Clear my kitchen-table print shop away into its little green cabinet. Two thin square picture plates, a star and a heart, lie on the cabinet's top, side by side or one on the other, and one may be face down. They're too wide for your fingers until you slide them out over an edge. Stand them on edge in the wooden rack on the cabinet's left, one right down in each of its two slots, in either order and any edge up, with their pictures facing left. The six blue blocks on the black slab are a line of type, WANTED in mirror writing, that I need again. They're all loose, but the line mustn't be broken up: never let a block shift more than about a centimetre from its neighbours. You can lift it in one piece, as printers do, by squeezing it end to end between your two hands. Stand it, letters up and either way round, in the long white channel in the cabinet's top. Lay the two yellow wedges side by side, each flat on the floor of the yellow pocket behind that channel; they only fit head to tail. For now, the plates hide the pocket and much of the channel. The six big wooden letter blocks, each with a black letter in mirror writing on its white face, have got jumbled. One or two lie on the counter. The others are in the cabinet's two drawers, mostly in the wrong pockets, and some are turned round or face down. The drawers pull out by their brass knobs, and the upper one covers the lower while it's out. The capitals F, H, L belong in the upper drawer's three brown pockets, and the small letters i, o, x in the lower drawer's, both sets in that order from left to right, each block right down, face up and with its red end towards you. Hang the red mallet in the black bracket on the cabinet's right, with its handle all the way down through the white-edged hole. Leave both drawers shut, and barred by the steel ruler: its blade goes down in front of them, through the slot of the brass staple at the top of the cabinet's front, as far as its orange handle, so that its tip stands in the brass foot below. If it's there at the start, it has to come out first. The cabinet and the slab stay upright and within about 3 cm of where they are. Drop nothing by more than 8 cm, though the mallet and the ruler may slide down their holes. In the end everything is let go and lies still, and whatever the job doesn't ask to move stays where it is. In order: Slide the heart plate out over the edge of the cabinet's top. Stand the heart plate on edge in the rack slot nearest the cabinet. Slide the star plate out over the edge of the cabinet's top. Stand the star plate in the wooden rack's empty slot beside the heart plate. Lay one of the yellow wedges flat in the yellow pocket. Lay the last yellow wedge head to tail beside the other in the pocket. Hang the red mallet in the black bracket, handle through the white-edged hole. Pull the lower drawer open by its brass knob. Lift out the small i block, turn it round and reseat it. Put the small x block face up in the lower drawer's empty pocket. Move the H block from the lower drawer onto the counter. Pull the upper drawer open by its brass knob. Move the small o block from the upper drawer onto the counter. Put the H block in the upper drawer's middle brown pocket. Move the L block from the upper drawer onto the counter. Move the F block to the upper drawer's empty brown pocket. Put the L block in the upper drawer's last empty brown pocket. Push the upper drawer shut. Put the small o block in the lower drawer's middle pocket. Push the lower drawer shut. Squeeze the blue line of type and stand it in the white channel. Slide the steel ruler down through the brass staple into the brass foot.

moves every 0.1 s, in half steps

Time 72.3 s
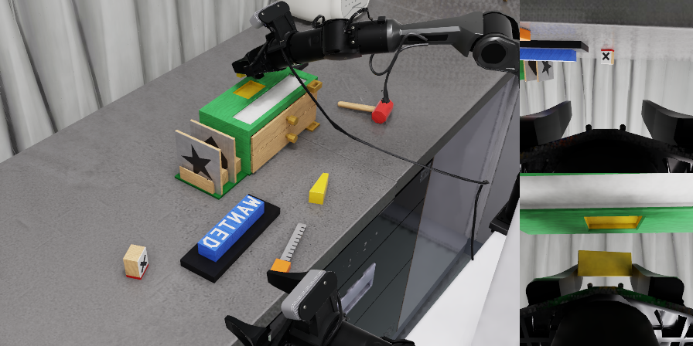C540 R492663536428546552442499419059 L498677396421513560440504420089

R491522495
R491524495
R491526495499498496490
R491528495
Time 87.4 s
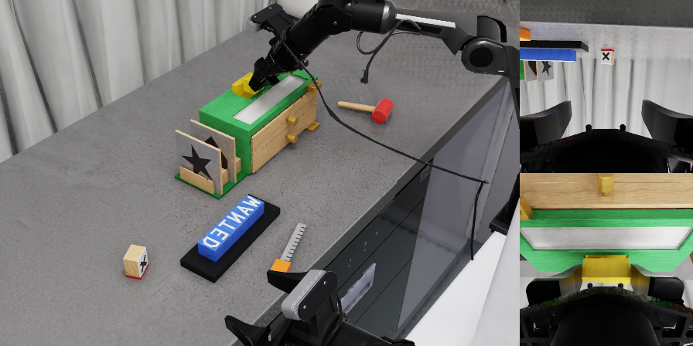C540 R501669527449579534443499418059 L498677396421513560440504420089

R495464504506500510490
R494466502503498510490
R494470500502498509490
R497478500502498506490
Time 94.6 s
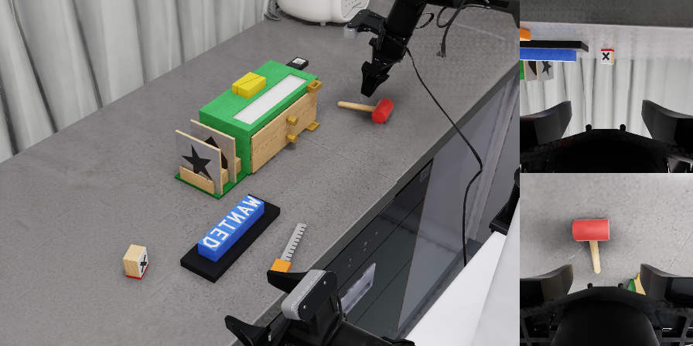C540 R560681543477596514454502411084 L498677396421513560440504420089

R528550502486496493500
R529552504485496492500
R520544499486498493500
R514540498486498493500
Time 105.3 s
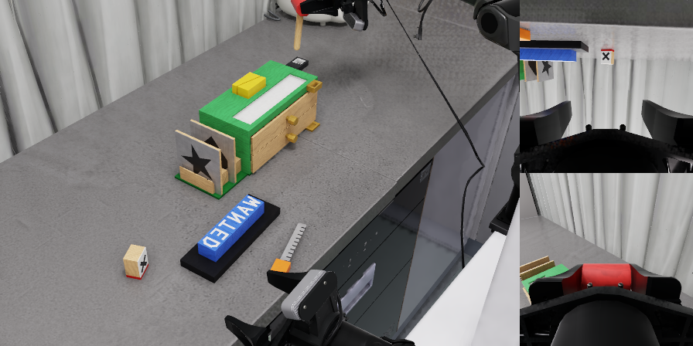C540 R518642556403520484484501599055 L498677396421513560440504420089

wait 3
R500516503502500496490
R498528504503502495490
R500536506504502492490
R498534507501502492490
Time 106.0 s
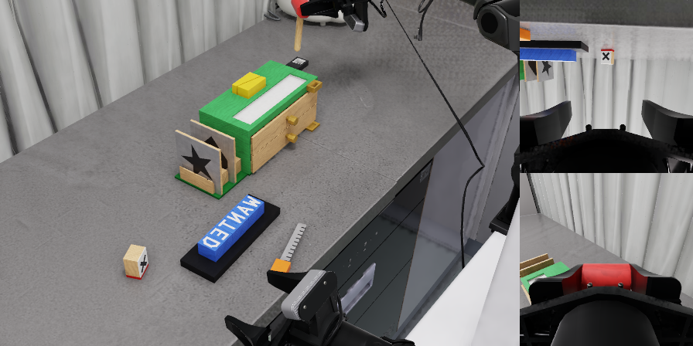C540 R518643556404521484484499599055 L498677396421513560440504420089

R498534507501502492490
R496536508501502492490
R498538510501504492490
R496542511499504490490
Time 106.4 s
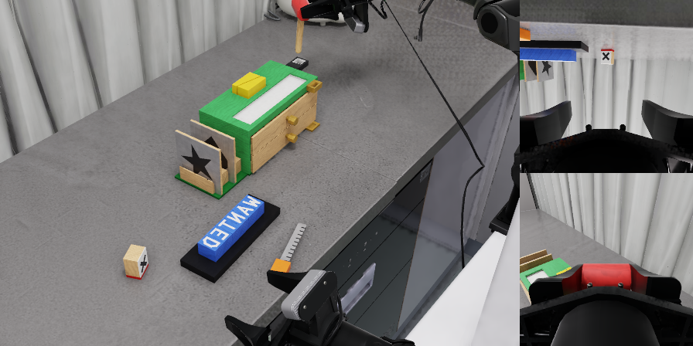C540 R518645556404523485484498599055 L498677396421513560440504420089

R496544511499504490490
R495544509498502491490
R495540509499502493490
R495536507498502494490
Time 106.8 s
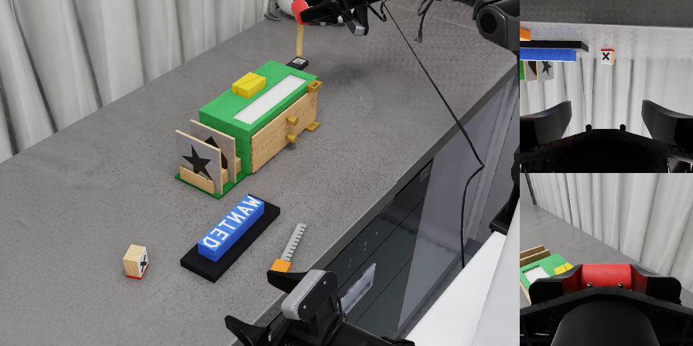C540 R518647557404525486484497599055 L498677396421513560440504420089

R497532505498502494490
R495528504498502494490
R495526504498502494490
R495524504498502494490
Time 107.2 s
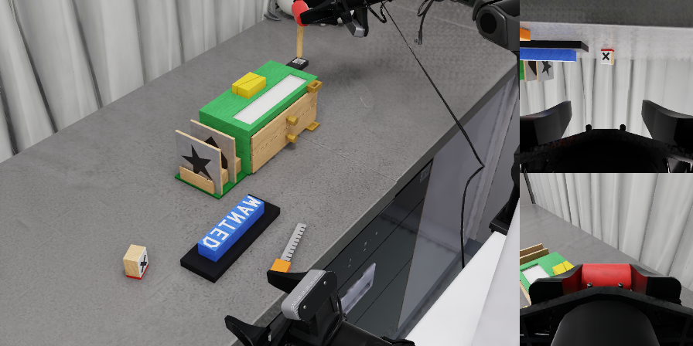C540 R518648558404525486485497599055 L498677396421513560440504420089

R497522503
R497516500
R497508497
hold
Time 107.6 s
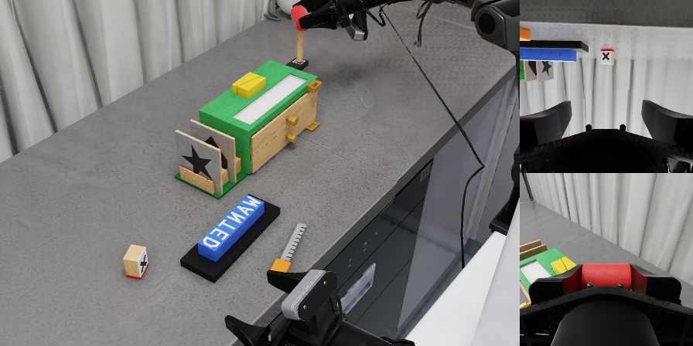C540 R518651558405527486485498599055 L498677396421513560440504420089

hold
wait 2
R500504500
R500510500
R500514500
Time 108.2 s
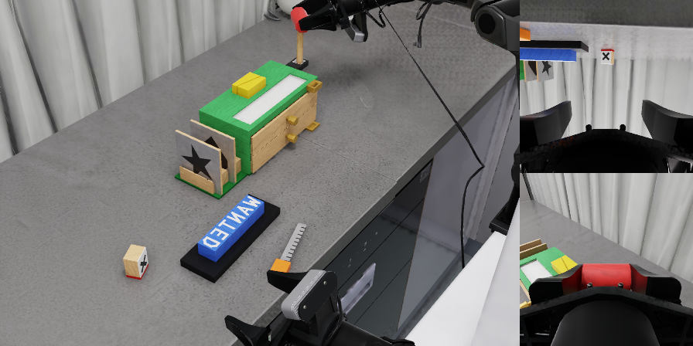C540 R518652558405528486486499599055 L498677396421513560440504420089

R500514500
R499534498
R499552496500496500490
R499562496
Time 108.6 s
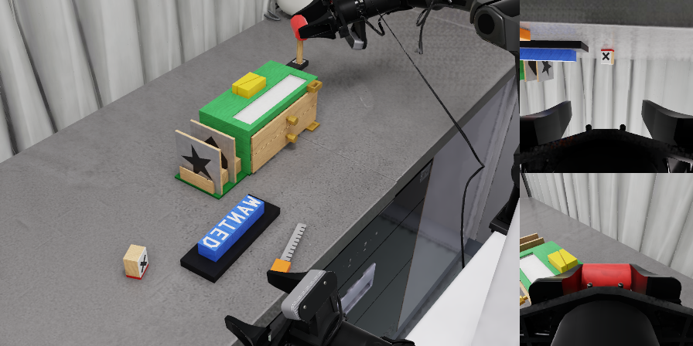C540 R518658558405528487486498599055 L498677396421513560440504420089

R499560493
R499544493
R498534494
R498528494
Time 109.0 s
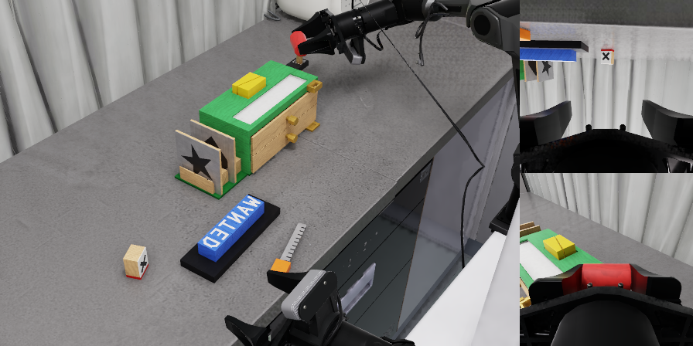C540 R518666558405529487486499599055 L498677396421513560440504420089

R498524494
R500518494
R499508493
R499506493
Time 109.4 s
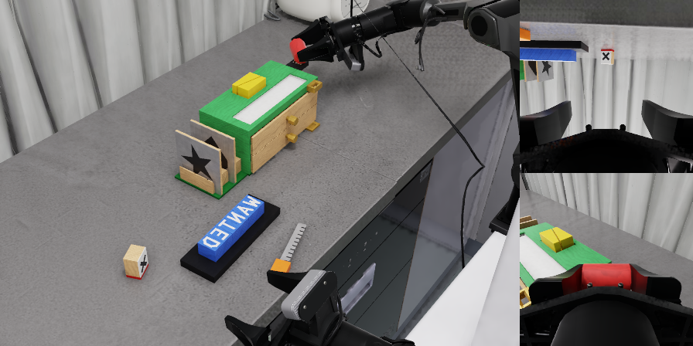C540 R518670558405529487486499599055 L498677396421513560440504420089

R500508494
R499512493
R499514496
R499508496
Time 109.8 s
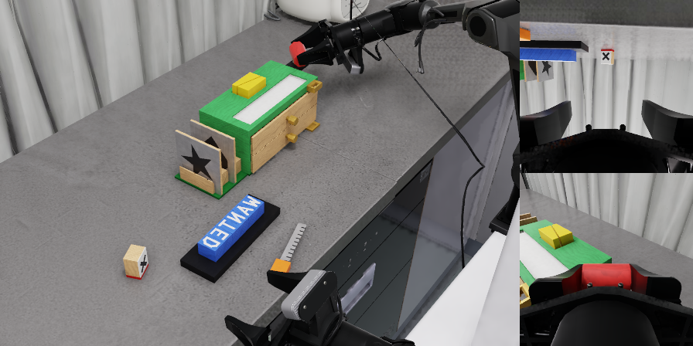C540 R517672558405529487486498599055 L498677396421513560440504420089

R500502494
R500500494
R500500494
R500500494
R500500494
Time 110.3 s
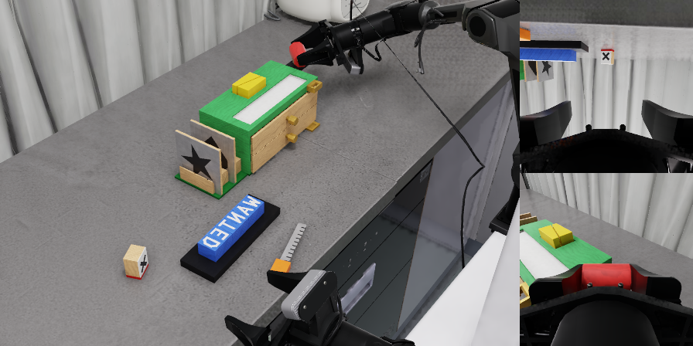C540 R517672558405528487486498599055 L498677396421513560440504420089

R499500496
R499500496
R499500496
R499500496
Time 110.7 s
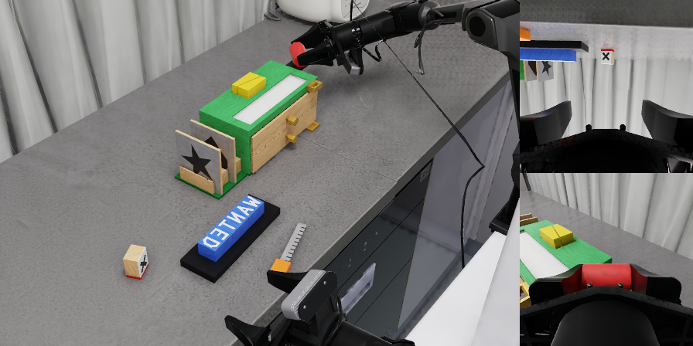C540 R517672558405528486485498599055 L498677396421513560440504420089

hold
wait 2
R500500497500500500519
R500500497500500500519
R502500499500500500515
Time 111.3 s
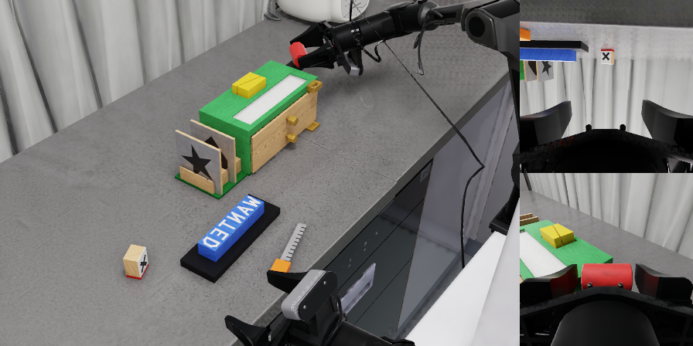C540 R517673558405528486485498599072 L498677396421513560440504420089

hold
hold
hold
hold
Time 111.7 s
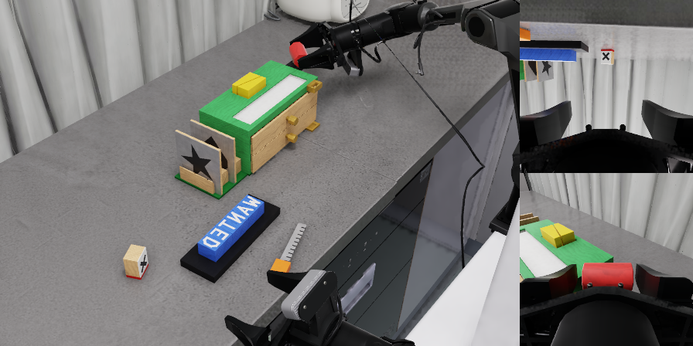C540 R517673557405528485485499599073 L498677396421513560440504420089

R522492505
R542486509501502502500
R557480512
R564478514501504502500
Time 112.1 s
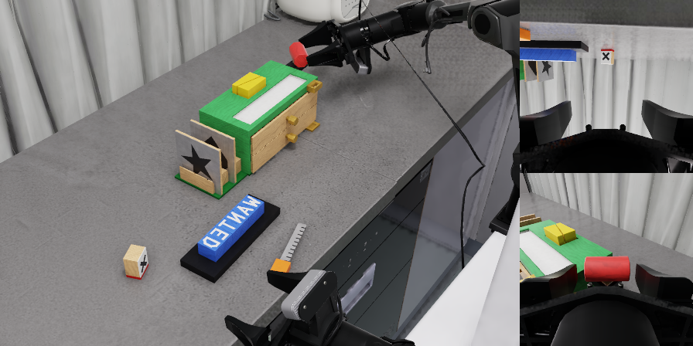C540 R522672558405527486485499599073 L498677396421513560440504420089

R562488503515508496500
R560498491529512488500
R555506485540514482500
R553512489544516481500
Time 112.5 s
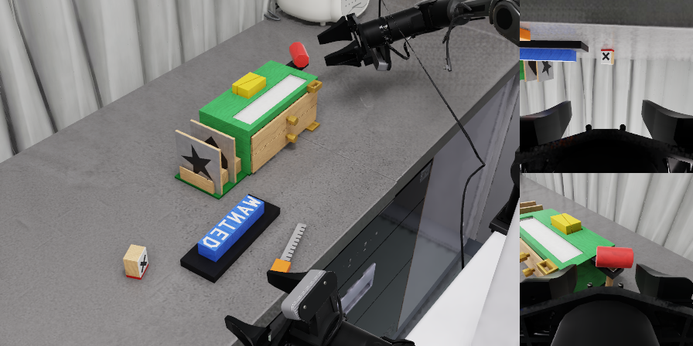C540 R533670556406533495490485598073 L498677396421513560440504420089

R552516490546514480500
R549518490547512479500
R547518487548510476500
R544520484548508476500
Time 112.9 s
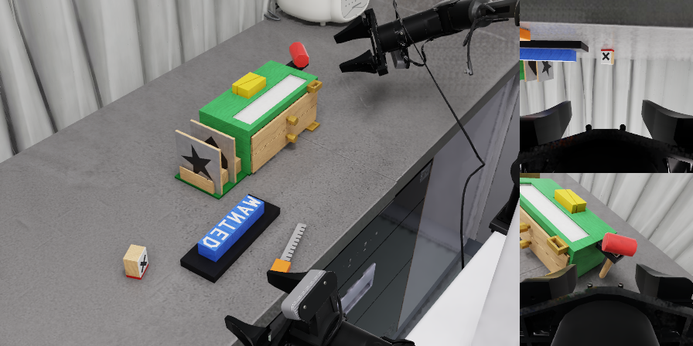C540 R540670553409540509493464593073 L498677396421513560440504420089

R537522479549504474500
R535524476548502473500
R529526476548500473500
R528526477549498472500
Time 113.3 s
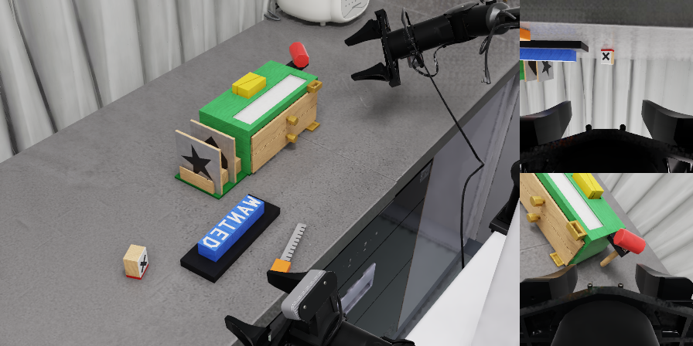C540 R546671546414546521487440579073 L498677396421513560440504420089

R525528477549494472500
R522528476549494472500
R516530476551490470500
R513530478551490470500
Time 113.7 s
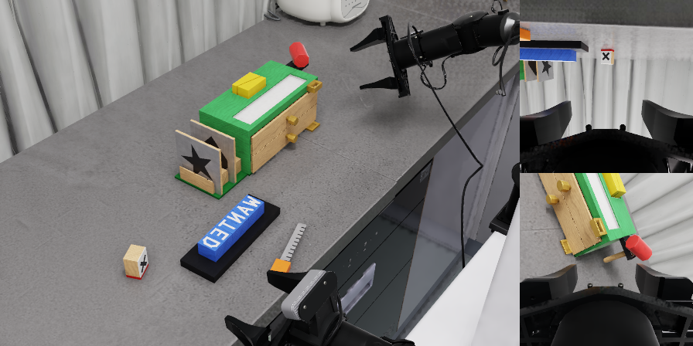C540 R549672538417548527476424560073 L498677396421513560440504420089

R507530481551488470489
R505530481551486470489
R502528490544488471474
R502528499536492475479
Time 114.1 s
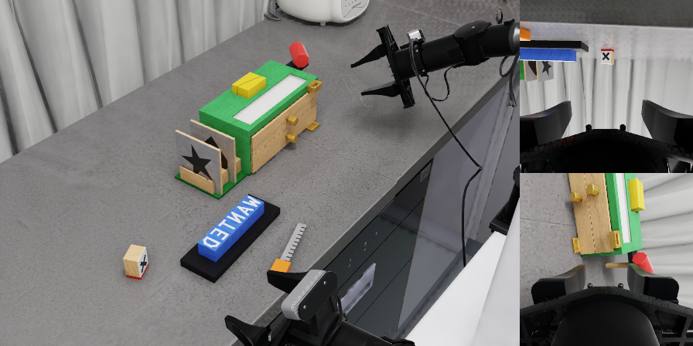C540 R548673531418549529463416539048 L498677396421513560440504420089

R502526506533494477490
R501526507532494479500
R501524510533494480500
R498524510534494479500
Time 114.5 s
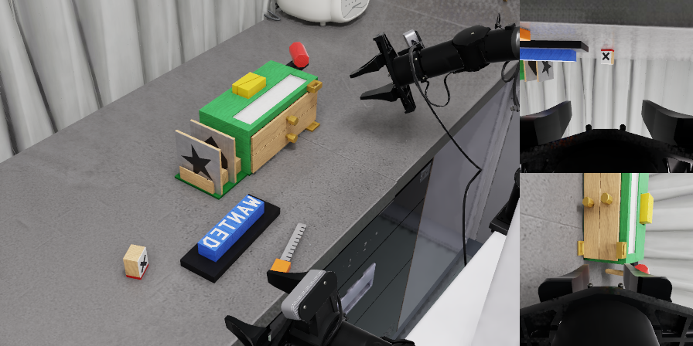C540 R548674527419550529456414525042 L498677396421513560440504420089

R498524510534494479500
R496524511533496480500
R491526505540490477500
R486528502548486473500
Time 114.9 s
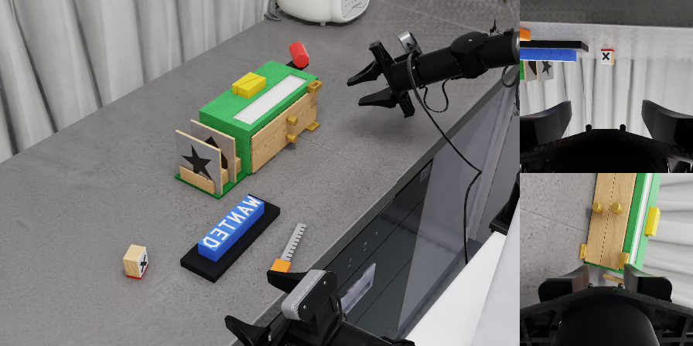C540 R546676523419551530450414511042 L498677396421513560440504420089

R482528500554482471500
R477528501556482471500
R474530503559482471500
R471530509561482473500
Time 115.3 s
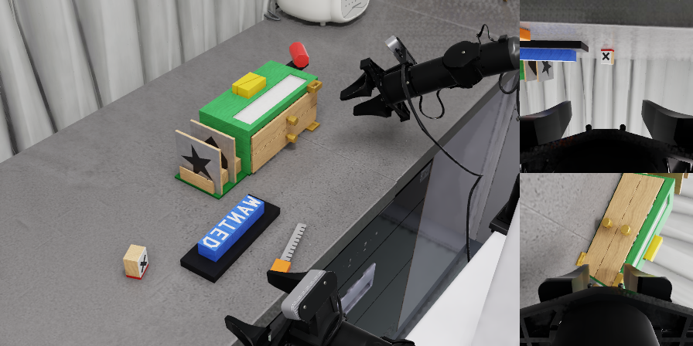C540 R542678517420552529442420484042 L498677396421513560440504420089

R469530513562484471500
R466526515563484473500
R464524517562486474500
R463520518562486477500
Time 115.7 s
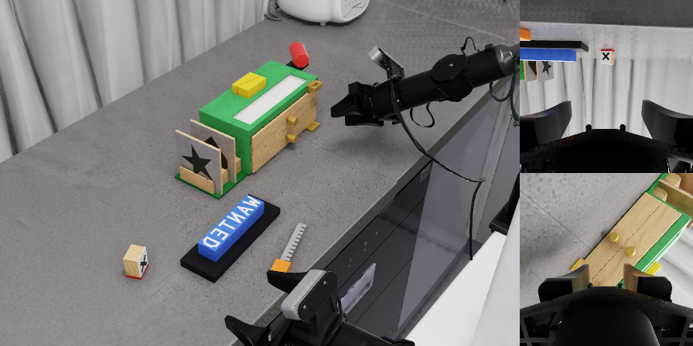C540 R538683514422555531438434459042 L498677396421513560440504420089

R459514516561486480500
R456508513558486482500
R466500521548492489500
R467498523545494488500
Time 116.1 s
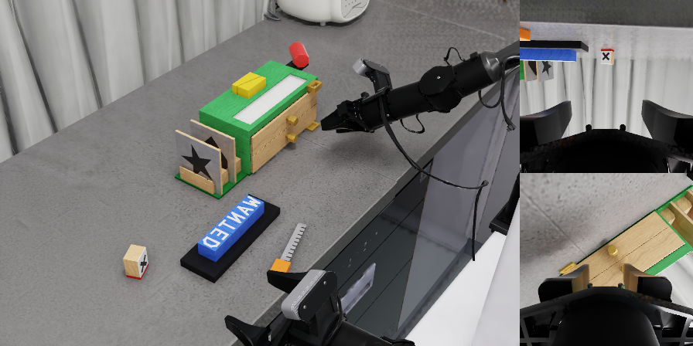C540 R533686511423555533437447443042 L498677396421513560440504420089

R468498524543494490500
R467498523543494490500
R475496526537498495500
R478494529536500496500
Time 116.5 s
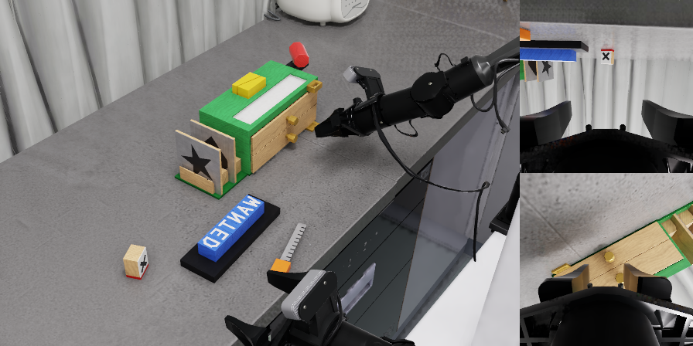C540 R531688509425556534438456435042 L498677396421513560440504420089

R475494529536500496500
R473492527537496495500
R472492526539496493500
R472492526537496495500
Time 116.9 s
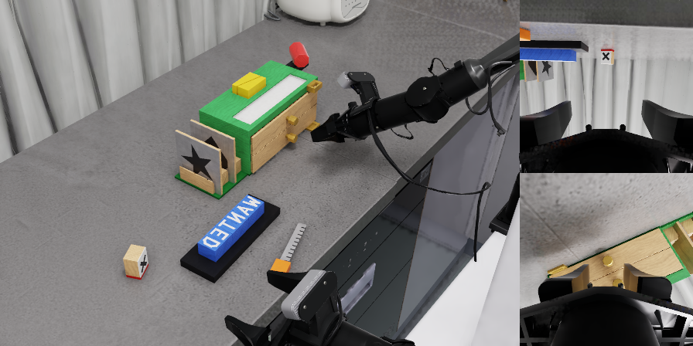C540 R529690509425557535439462431042 L498677396421513560440504420089

R476490528534498497500
R482486531531500500500
R484482531530502501500
R484480531528502502500
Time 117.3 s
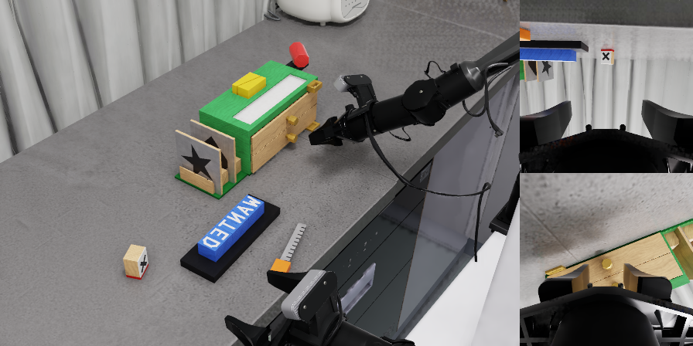C540 R528691509426557536439465429042 L498677396421513560440504420089

R484480531527502501500
R484480531525502502500
R488482526525500502500
R492484522520500502500
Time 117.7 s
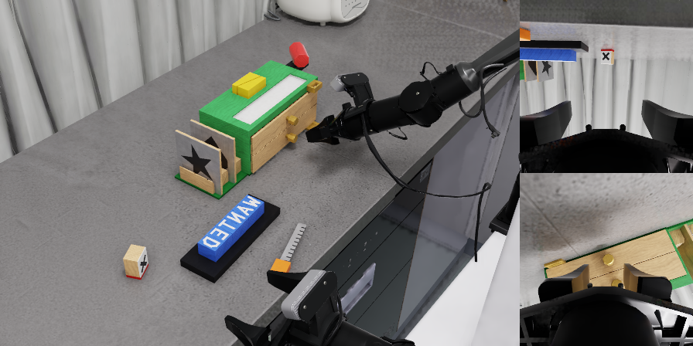C540 R527690511426554540439470427042 L498677396421513560440504420089

R494486515513500503500
R496490508507502502500
R500494506
R501498504
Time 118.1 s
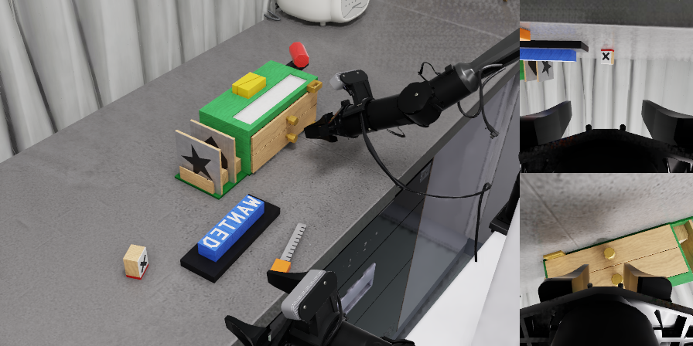C540 R526688512426552542439473426042 L498677396421513560440504420089

hold
hold
hold
R490506501512496495500
R482512500522494489500
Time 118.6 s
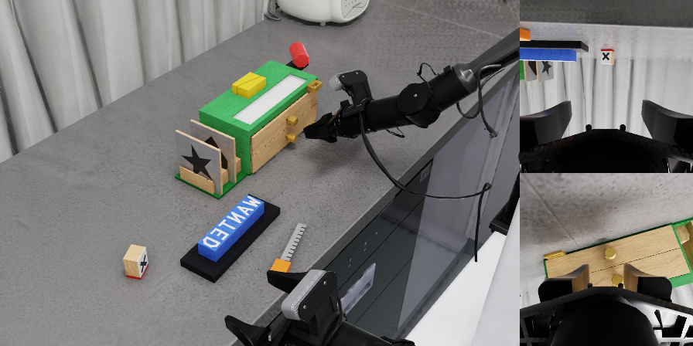C540 R525689513426552543439476425042 L498677396421513560440504420089

R479512500527492488500
R483510501524492491500
R486510502518494493500
R486508502518496493500
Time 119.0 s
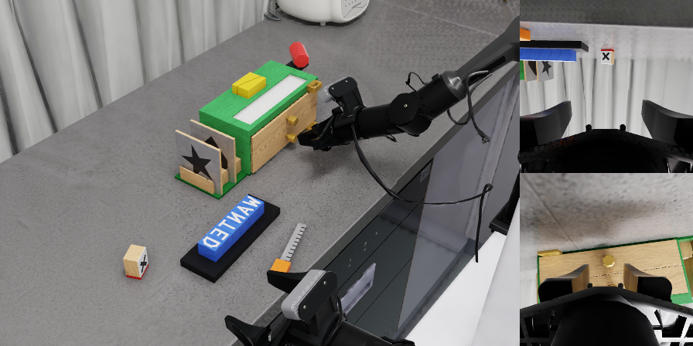C540 R523692513428551546441489420042 L498677396421513560440504420089

R484506500518496493500
R486504502518496493500
R490504503515498496500
R494500502509498498500
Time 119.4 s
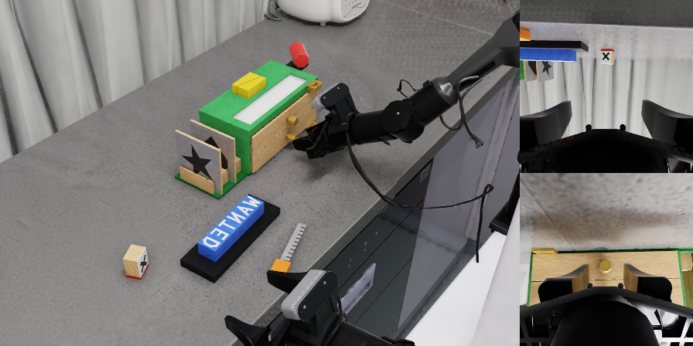C540 R520694513429550549443498418042 L498677396421513560440504420089

R498494501
R498492501
R498490501
R498490501
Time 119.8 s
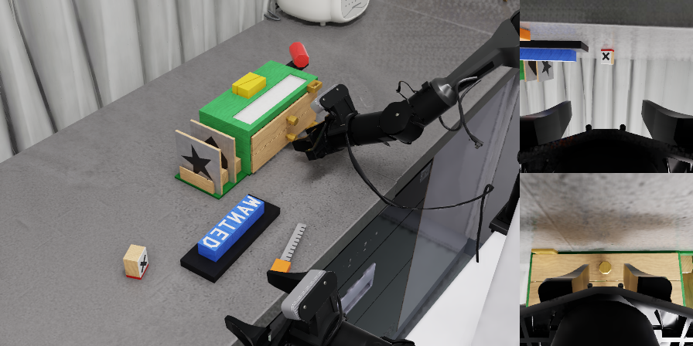C540 R520694513429550549443499418042 L498677396421513560440504420089

R498492501
R498492501
R500494500
R501494502
R500494500
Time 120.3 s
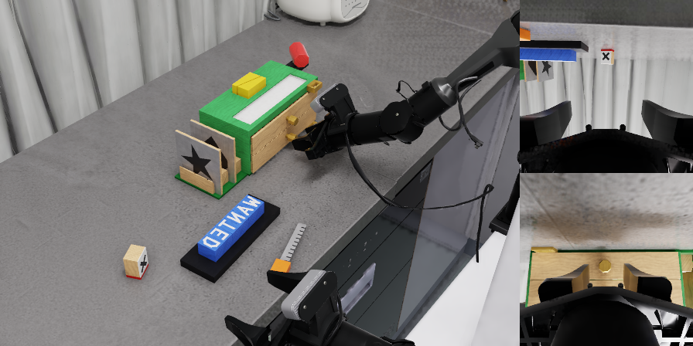C540 R520694513428550549443499418042 L498677396421513560440504420089

hold
hold
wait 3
R488508510
R477514519501502502500
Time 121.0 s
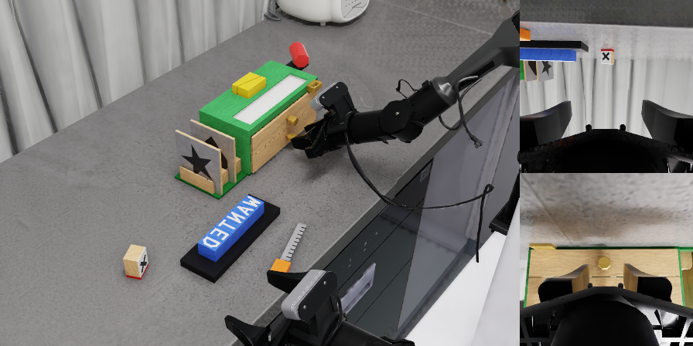C540 R519693513428549549444500417042 L498677396421513560440504420089

R469522529
R469530531
R481524524
R490516513
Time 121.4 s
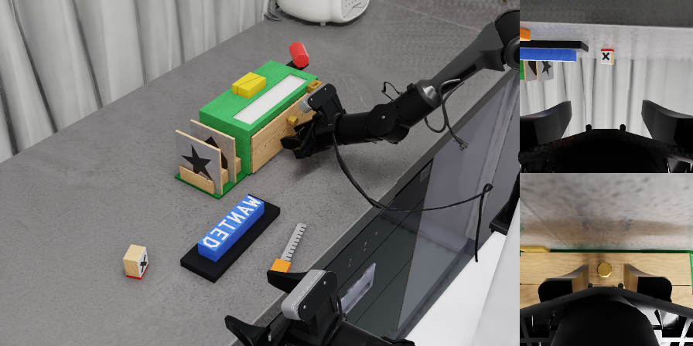C540 R514696517428548550443501418042 L498677396421513560440504420089

R500508506
R503506503
R503506503497502500460
R503506503496502501460
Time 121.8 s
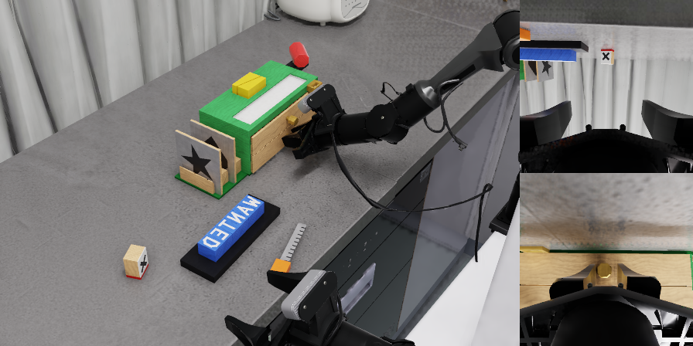C540 R514696517428548550443501418022 L498677396421513560440504420089

R503506503496502501474
R502506499496500501484
R502506499496502501484
R502506499497502500484
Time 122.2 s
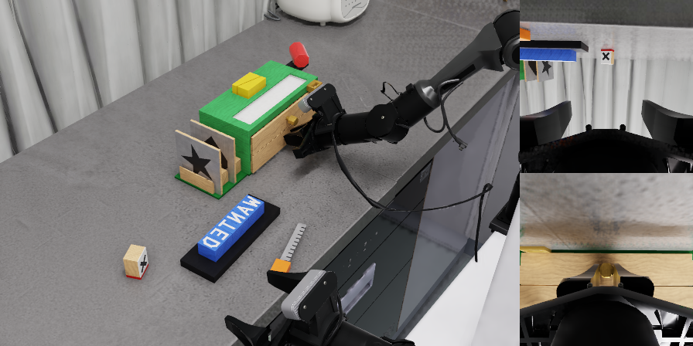C540 R514696518428548550443501418017 L498677396421513560440504420089

R524508482
R549512464
R568514453496502498490
R569516452
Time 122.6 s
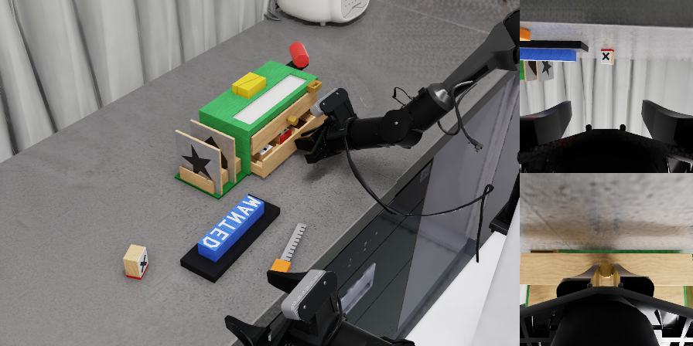C540 R521696513428547550443500418017 L498677396421513560440504420089

R553516463
R545514470
R542514472
R539514472
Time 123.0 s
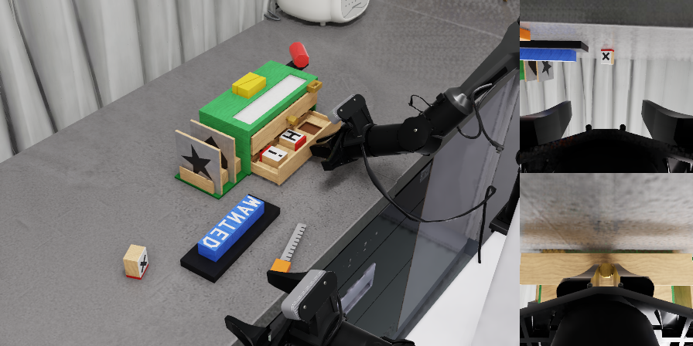C540 R528696508428547550443500418017 L498677396421513560440504420089

R535514476
R529514481497500497490
R524512482
R523512484
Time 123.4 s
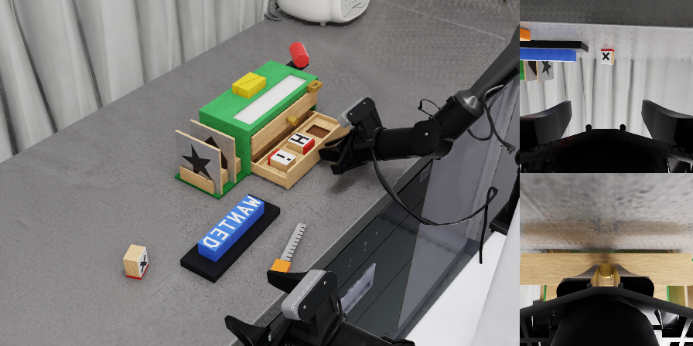C540 R531696505428547550443500418017 L498677396421513560440504420089

R521512485
R521512485
R520512486
R514512488
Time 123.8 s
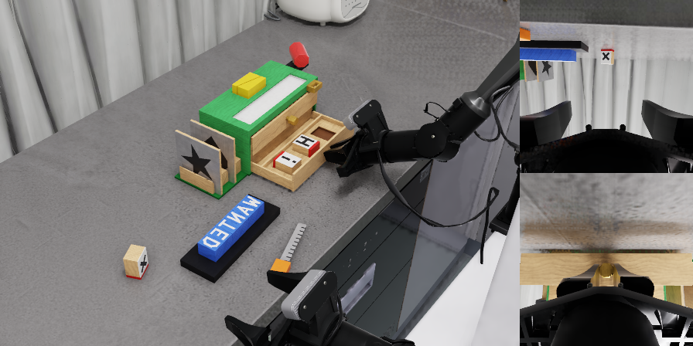C540 R534696504428547550443500418017 L498677396421513560440504420089

R509512492
R508512494
R506512495
R506512495
R506512495
R506510495
